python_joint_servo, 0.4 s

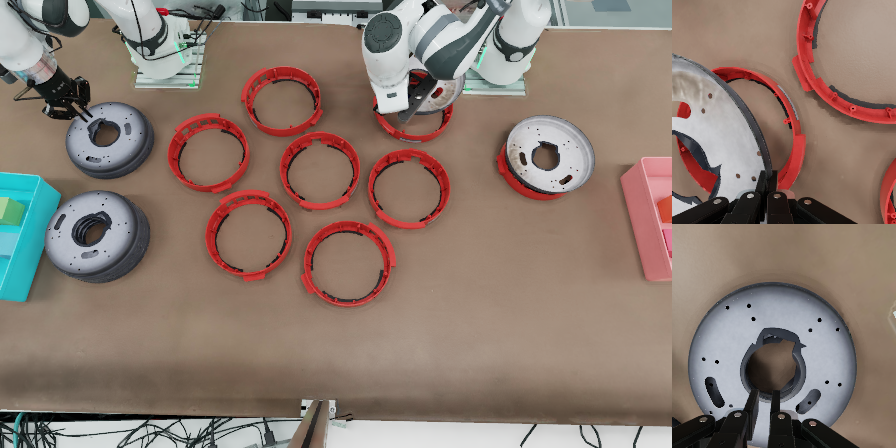R joints -8 -32 -21 -173 -18 142 113, 271 -643 143, -1 0 -100, -83 55 0, 14. L joints -22 5 -31 -133 -3 119 -103, 240 174 163, -25 21 -95, 73 -61 -32, 4. Camera 881 24 1056, -33 0 -95, -1 100 0
right.servo_j([-0.132, -0.556, -0.358, -3.016, -0.312, 2.470, 1.965])
right.gripper.move(0.014)
left.servo_j([-0.383, 0.080, -0.537, -2.314, -0.060, 2.071, -1.794])
left.gripper.move(0.004)

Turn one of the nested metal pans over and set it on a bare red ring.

right.servo_j([-0.115, -0.357, -0.380, -3.039, -0.307, 2.698, 1.966])
left.servo_j([-0.380, 0.137, -0.518, -2.375, -0.044, 2.214, -1.773])
left.gripper.move(0.000)
